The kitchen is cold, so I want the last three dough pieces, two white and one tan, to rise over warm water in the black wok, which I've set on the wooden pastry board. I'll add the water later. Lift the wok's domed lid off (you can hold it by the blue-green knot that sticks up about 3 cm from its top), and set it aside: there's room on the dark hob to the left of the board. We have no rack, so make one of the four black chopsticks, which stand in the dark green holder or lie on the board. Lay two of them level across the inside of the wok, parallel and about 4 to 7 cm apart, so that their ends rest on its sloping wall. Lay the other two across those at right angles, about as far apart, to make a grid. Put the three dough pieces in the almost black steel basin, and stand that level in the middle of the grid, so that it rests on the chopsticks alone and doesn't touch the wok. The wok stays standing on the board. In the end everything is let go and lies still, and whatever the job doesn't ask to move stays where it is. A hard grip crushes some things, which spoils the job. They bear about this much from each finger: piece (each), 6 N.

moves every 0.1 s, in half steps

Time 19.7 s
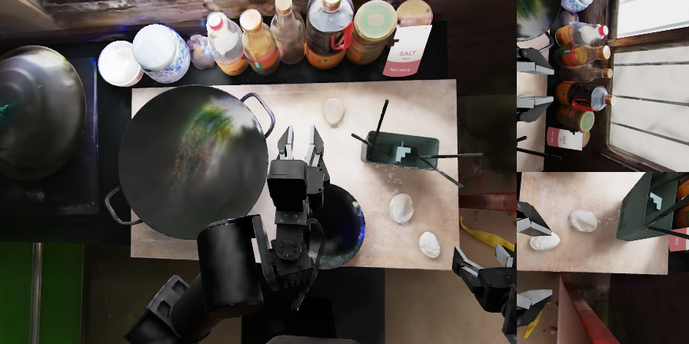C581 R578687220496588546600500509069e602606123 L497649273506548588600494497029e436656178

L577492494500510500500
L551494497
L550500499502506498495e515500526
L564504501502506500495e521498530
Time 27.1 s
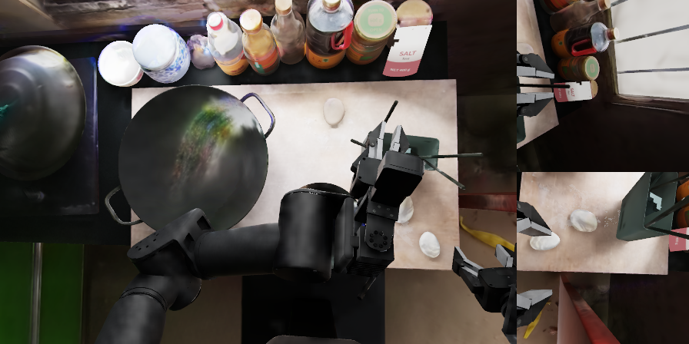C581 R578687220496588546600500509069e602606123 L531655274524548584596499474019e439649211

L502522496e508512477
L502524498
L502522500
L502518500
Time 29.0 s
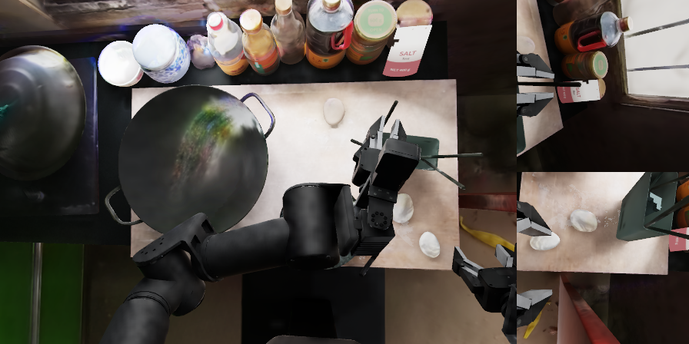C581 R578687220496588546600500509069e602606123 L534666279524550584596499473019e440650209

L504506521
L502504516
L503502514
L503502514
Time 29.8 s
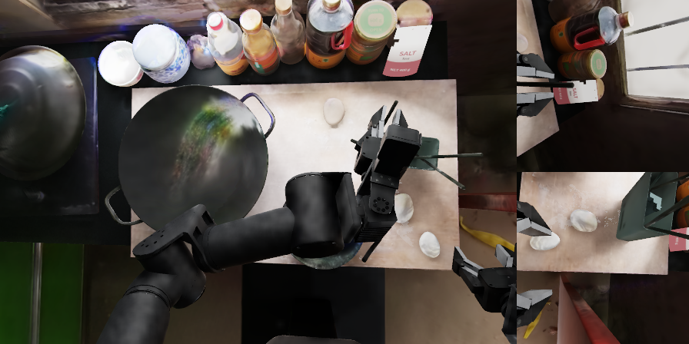C581 R578687220496588546600500509069e602606123 L535668284523549584597499474015e441648212

L500500502500498500481
L500498502500500500491
L500498502500500500495
hold
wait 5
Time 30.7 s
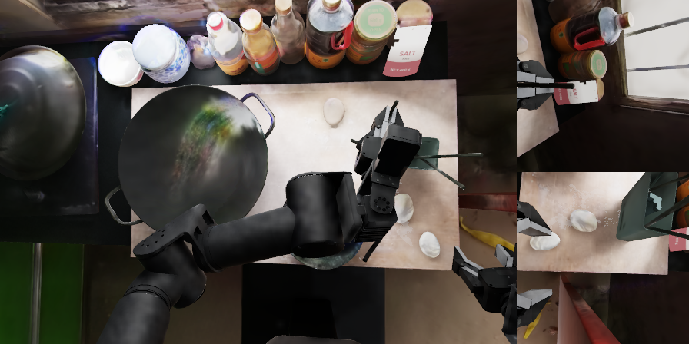C581 R578687220496588546600500509069e602606123 L535669284523549584597499474006e441648213

L503474508500504498496
L506450517500508498496
L507414533502510496496
L508396541501512494496
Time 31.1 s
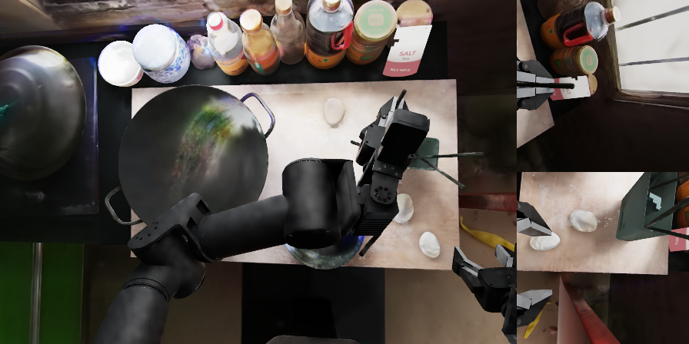C581 R578687220496588546600500509069e602606123 L536658288529551581595497468006e441645218

L509380545503514492496
L509378545503514492496
L490386543501512494496
L472390541499510494496
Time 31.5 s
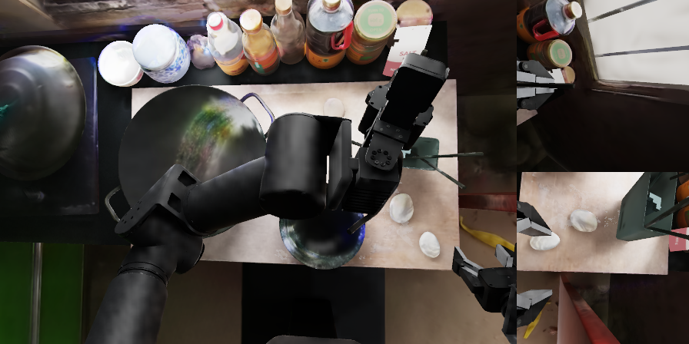C581 R578687220496588546600500509069e602606123 L537636295540551576590492458006e441637228

L445428528496502498496e454458539
L428464515496496500496e438472520
L423486508496496502496
L449492505
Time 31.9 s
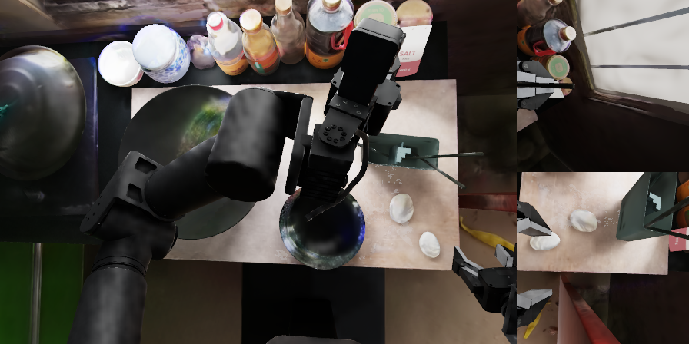C581 R578687220496588546600500509069e602606123 L524629297540553575590490459006e431631232

L449500503494496501496
L438510496488496501496
L424512500488492501496e441488490
L448510499492494501496e454488495
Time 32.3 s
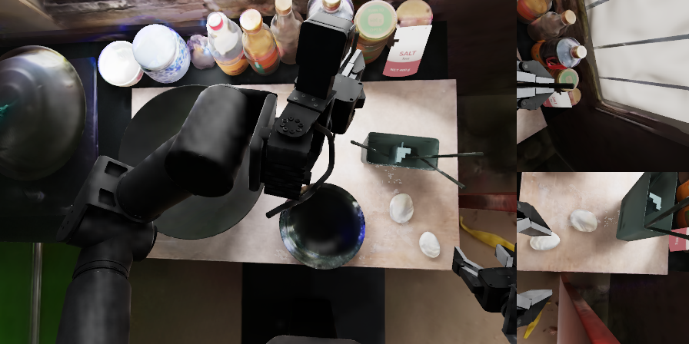C581 R578687220496588546600500509069e602606123 L512630297538559572592487462006e422630231

L450516497490494503496
L443526492482492502496
L430532495479490504496
L454524495488492503496
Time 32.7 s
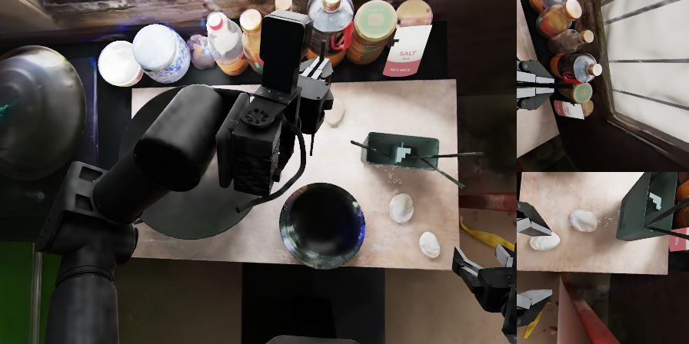C581 R578687220496588546600500509069e602606123 L502634295533567566594485468006e415628229

L452526497488492503496
L443534490480492502496e447478486
L431538491478488502496e437470485
L452524497488492503496
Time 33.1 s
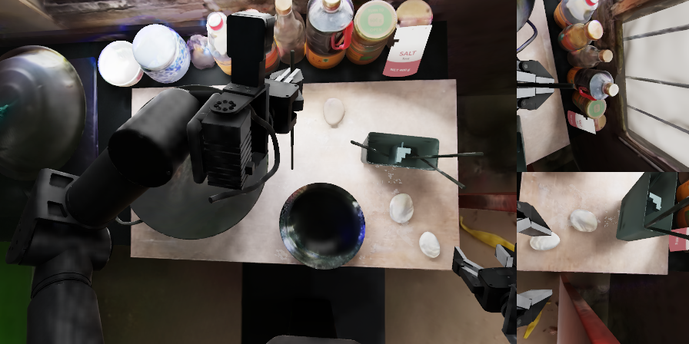C581 R578687220496588546600500509069e602606123 L491640293529575559595482476006e406625226

L454524495488494503496
L445532490480492502496
L430540493478490504496e449466485
L452528495486492503496e457464492
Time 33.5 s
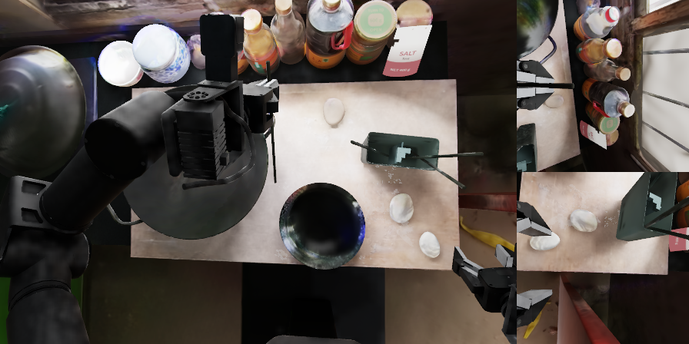C581 R578687220496588546600500509069e602606123 L481646291526583550596480483006e399621223

L450524497487492505496
L445530490482492502496
L430536493479490504496
L452526495486494503496e471470491
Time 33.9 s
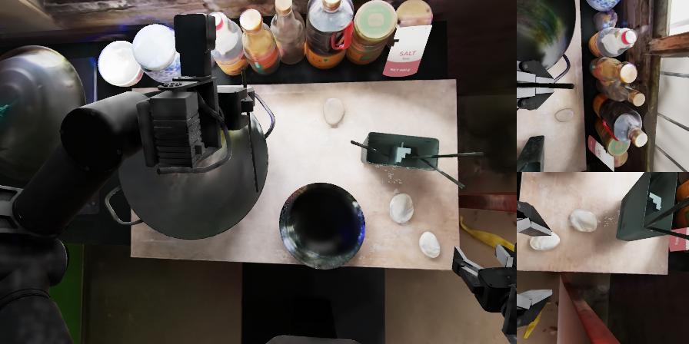C581 R578687220496588546600500509069e602606123 L470652290522589541597480490006e393617221

L454526493486492503496e471466491
L441530492481490504496
L430536493478490504496
L454526495486494503496
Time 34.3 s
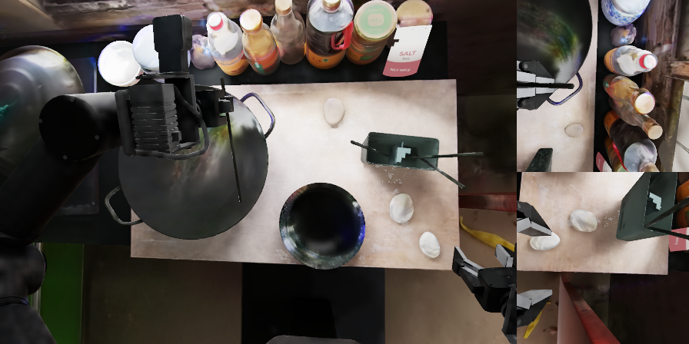C581 R578687220496588546600500509069e602606123 L460657288519594530598481498006e388612218

L454524495488492503496
L445530488482492502496e481472492
L431538489478490504496e479468494
L450522497486492503496
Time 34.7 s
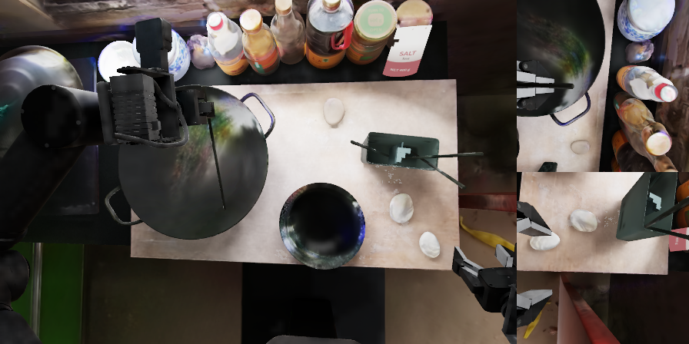C581 R578687220496588546600500509069e602606123 L449663286516597519598482505006e385608217

L454522497486492503496
L445530490482492502496
L431538489479490504496
L452526493486492503496
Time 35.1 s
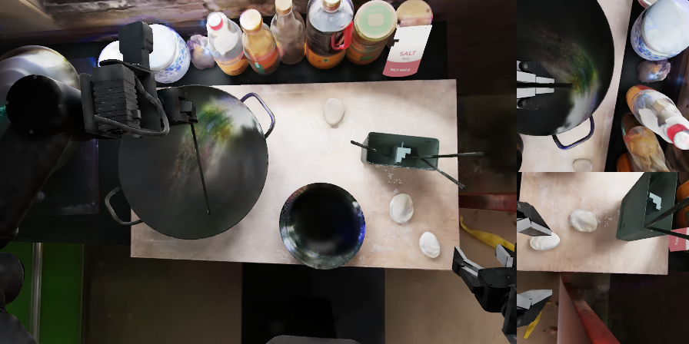C581 R578687220496588546600500509069e602606123 L439668284515599507598485513006e384606217

L454524493486492503496e497482506
L445530490480492502496e499480510
L428534493479490504496
L454522495488494503496
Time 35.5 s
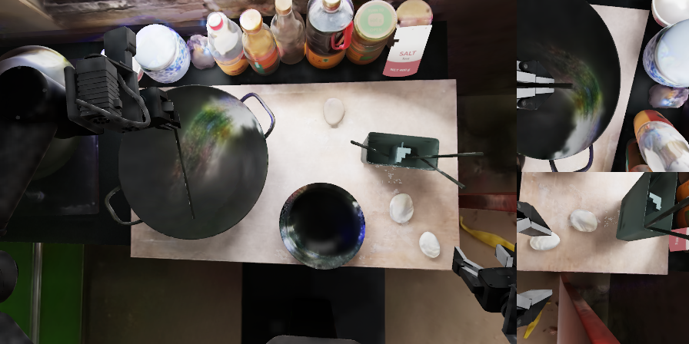C581 R578687220496588546600500509069e602606123 L428674282513599496597488520006e385604218

L468536495490496503496
L468554495488494503496
L461564492486492503496
L477542492490496501496e512502515
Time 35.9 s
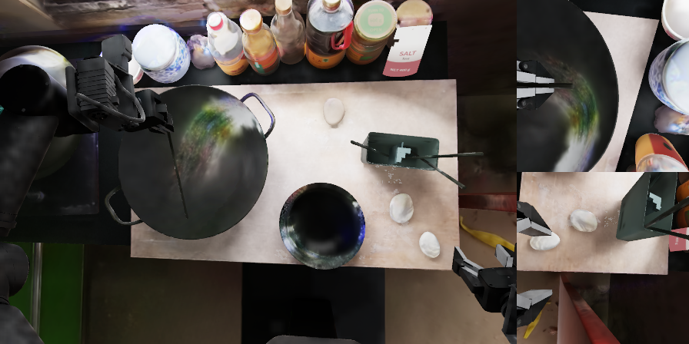C581 R578687220496588546600500509069e602606123 L422683281512599488597491524006e387607221

L493548493e513506513
L498554502
L498556498
L501550492
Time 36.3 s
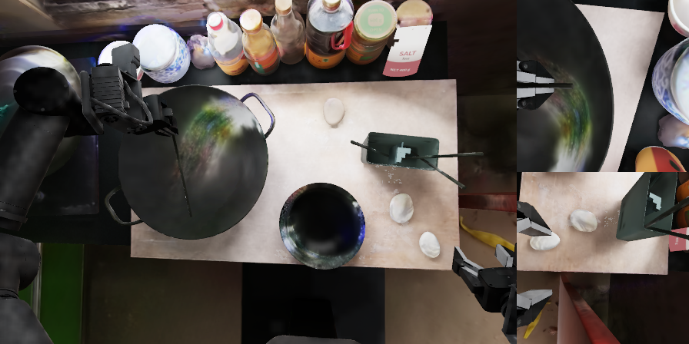C581 R578687220496588546600500509069e602606123 L421693281512599488597491524006e390609223

L501534494
L501528494
L500526496
L500526496
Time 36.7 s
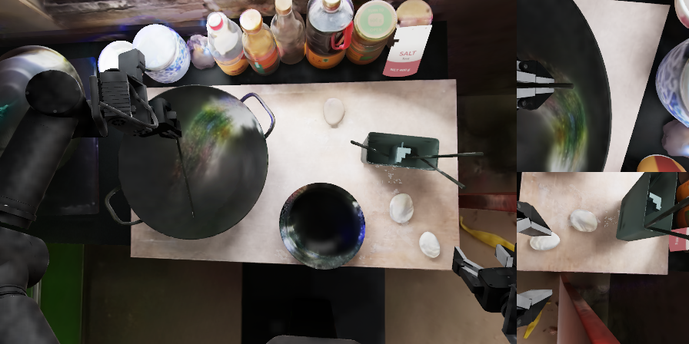C581 R578687220496588546600500509069e602606123 L421698281512599488597491524006e392611224

L500522496
L500518496
L500516496
L500516496
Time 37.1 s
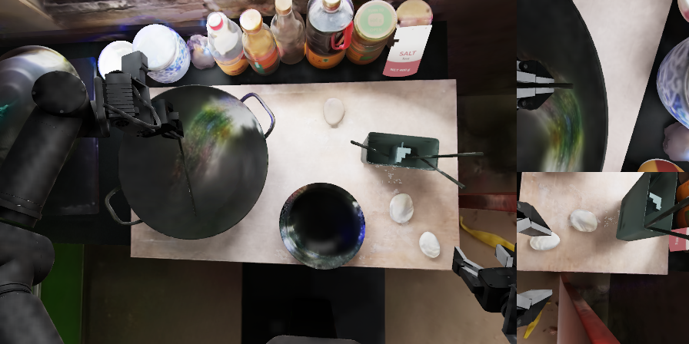C581 R578687220496588546600500509069e602606123 L421701281512599488597491524006e393612224

L500516496
L501514494
L501510494
L500506496
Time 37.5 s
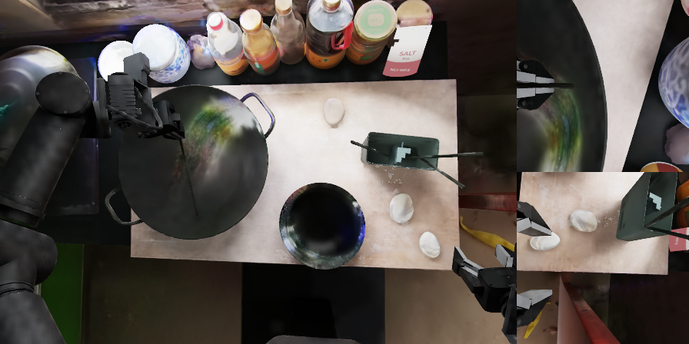C581 R578687220496588546600500509069e602606123 L421703281512599488597491524006e394613225

L500506496
L500504496
L500504496
L500504498
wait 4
L498506500
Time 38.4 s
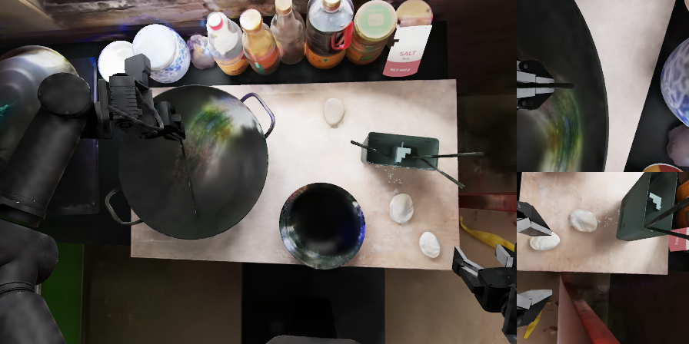C581 R578687220496588546600500509069e602606123 L421704281512598488597491524006e394613225

L498512500
L500512498
L500510498
L500512498
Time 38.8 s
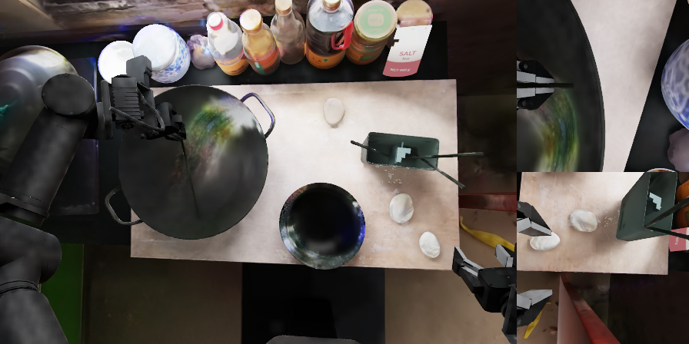C581 R578687220496588546600500509069e602606123 L420706281512599488597491524006e395614225

L500508498
L500506498
L498508498
L498506498498500500516
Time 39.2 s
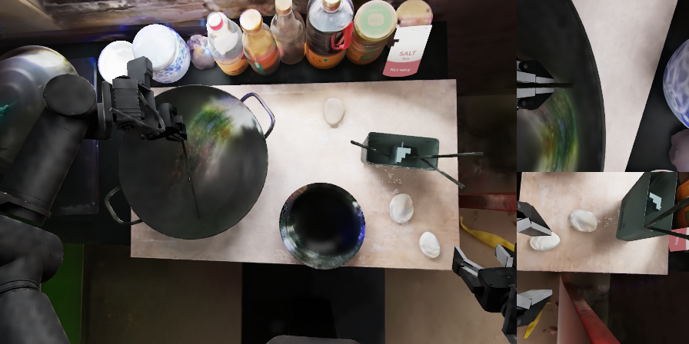C581 R578687220496588546600500509069e602606123 L421707281513598487597490524007e395614225

L498506500498500502516
L498502500500500502511
hold
hold
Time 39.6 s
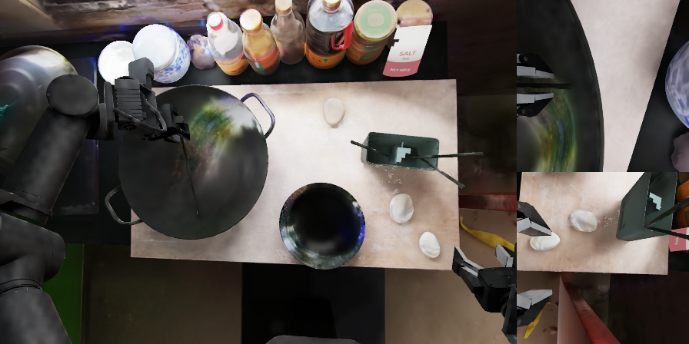C581 R578687220496588546600500509069e602606123 L421708280512598487597491524019e396614225

hold
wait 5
L504474498
L506448497
L507418495
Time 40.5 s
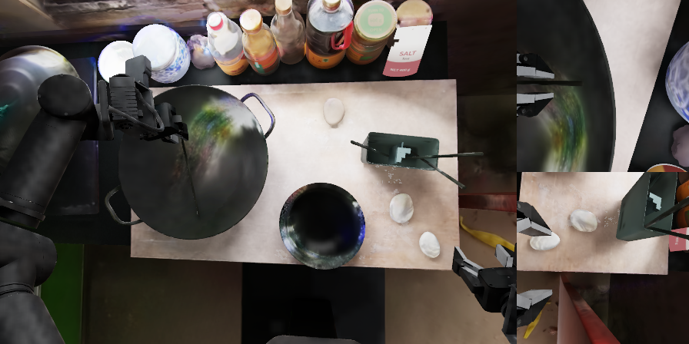C581 R578687220496588546600500509069e602606123 L422700279512598486597492525019e392612223

L507396491
L517390490508506497500
L528392487515510495500
L544422482521516494500
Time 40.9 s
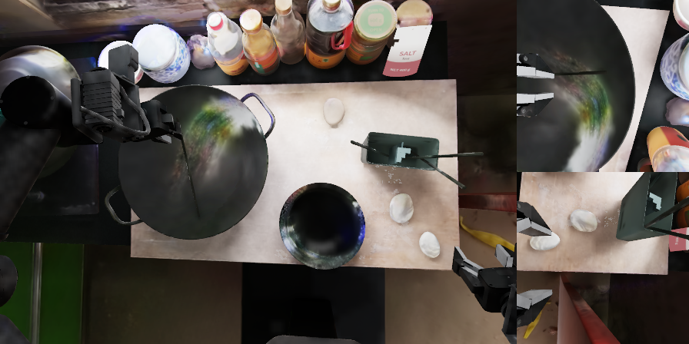C581 R578687220496588546600500509069e602606123 L427679276514599492597488519019e383604216

L554452481529520493500
L536478484517514494500
L534488479517514494500
L550490481525518491500
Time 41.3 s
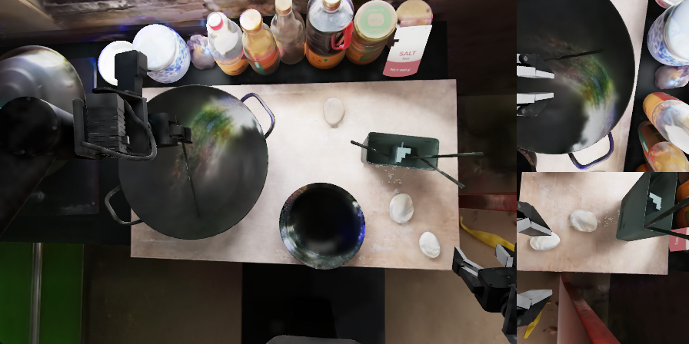C581 R578687220496588546600500509069e602606123 L436674274519598507598481505019e379601209

L563488472527524489500
L559488472527524491500
L559488472529522491500
L561488472529522491500
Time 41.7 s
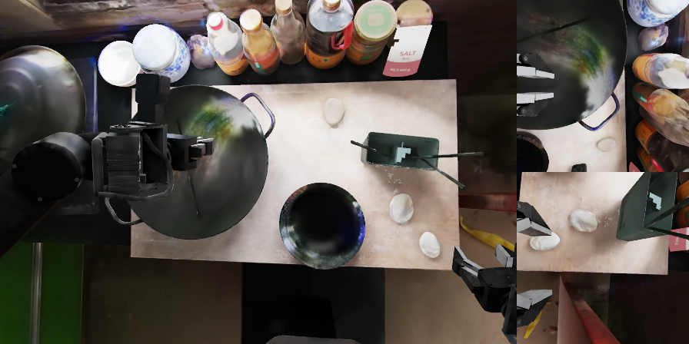C581 R578687220496588546600500509069e602606123 L448671270528593525596476483019e375600203

L562488468527524491500
L561488470527524489500
L559488470527522489500
L559488470525522491500
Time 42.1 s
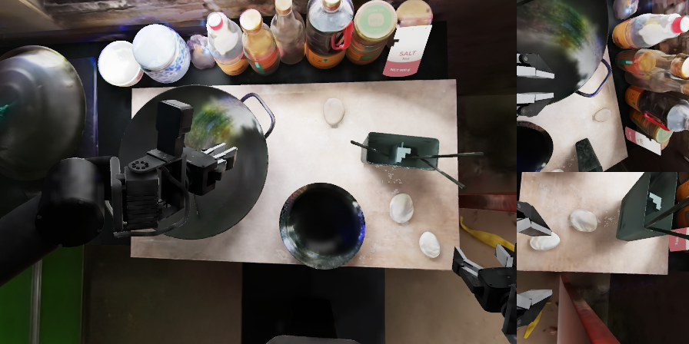C581 R578687220496588546600500509069e602606123 L461667266540583539589475462019e373599198

L562490468525524491500
L564490468527524491500
L562492466525522491500
L562492466525522489500
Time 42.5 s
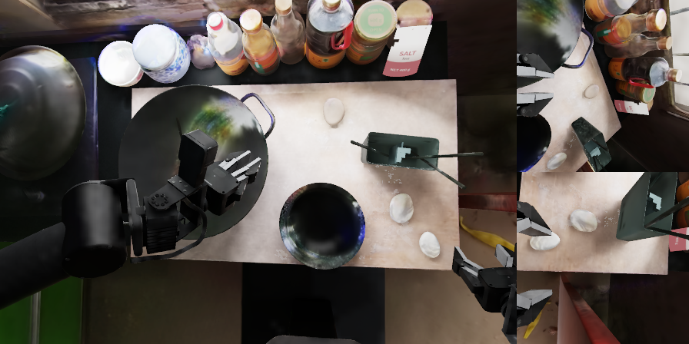C581 R578687220496588546600500509069e602606123 L473664261552570549580481443019e373601196

L562492466525524489500e506530484
L564492464525524489500e507536487
L566492467525522489500
L566492465523522488500
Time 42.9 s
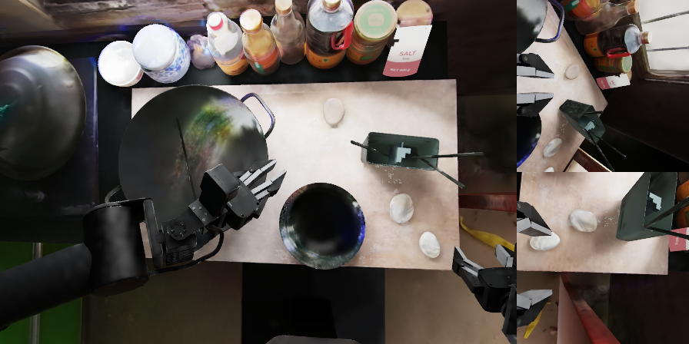C581 R578687220496588546600500509069e602606123 L486661257565555553568490427019e375607193

L566490467525524489500
L564490466525524491500
L565494471525522491500
L567496473525522489500
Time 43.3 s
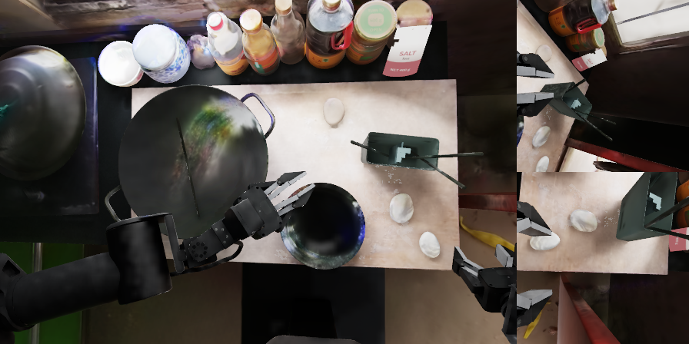C581 R578687220496588546600500509069e602606123 L499658251577539551554503416019e379615194

L571504477523520490500
L574512484521518492500
L560510488515516491500e538554502
L559514494513514493500e540554500
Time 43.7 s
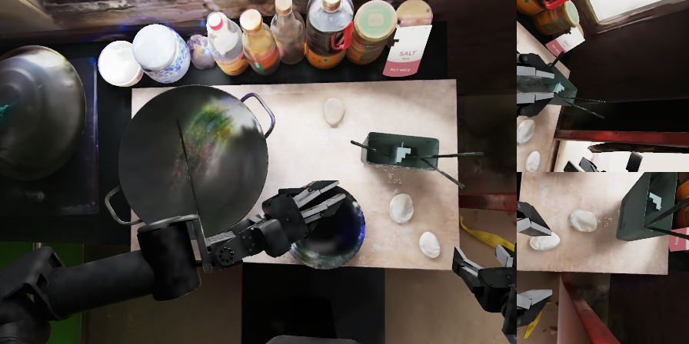C581 R578687220496588546600500509069e602606123 L512659249585527545543514411019e386625195

L564520499515512493500
L573520497517514492500
L547514497511510495500
L546514499508508497500
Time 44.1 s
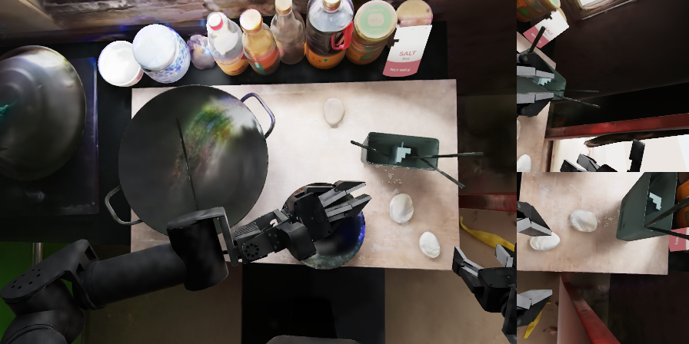C581 R578687220496588546600500509069e602606123 L523662249589519541537521410019e395634197

L562516500515512495500
L574520500517514494500
L548514501510510497500
L550514503510508497500e546528507
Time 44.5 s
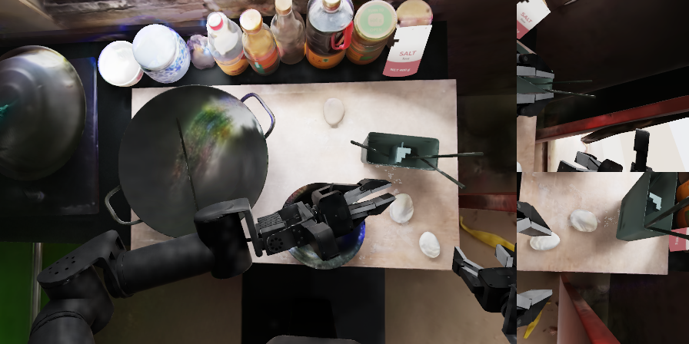C581 R578687220496588546600500509069e602606123 L535665249593512535531529410019e404641201

L558514506513510495500e555532508
L558514502509508495500
L546512503508506497500
L532508501506506499500
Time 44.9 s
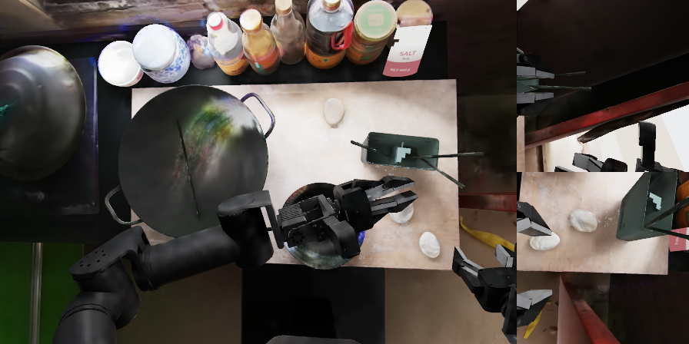C581 R578687220496588546600500509069e602606123 L544668250595507531527535410019e414645203

L526506505
L523504506
L524502502
L520502502
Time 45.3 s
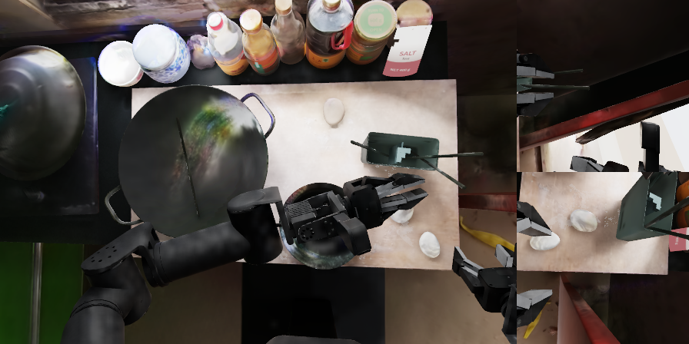C581 R578687220496588546600500509069e602606123 L549668251595507531527535410019e418646204

L516504502
L514504503
L514504501
L514502501
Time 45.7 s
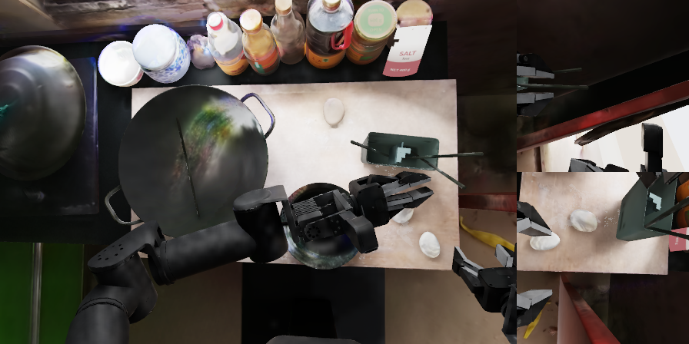C581 R578687220496588546600500509069e602606123 L551669251595507531527535410019e420647205

L512502501
L508502501
L504502498
hold
